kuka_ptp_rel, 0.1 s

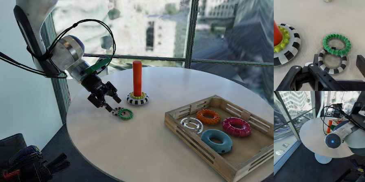R joints 17 36 15 -118 -74 118 -29, 540 131 34, 36 -68 -64, -88 -47 0, 71. Camera 203 -438 458, 55 69 -48, 78 -63 0

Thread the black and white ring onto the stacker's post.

PTP_REL {A1 0.08, A2 0.86, A3 -0.16, A4 1.05, A5 0.48, A6 -0.50, A7 0.19}
GRIP(71.4)
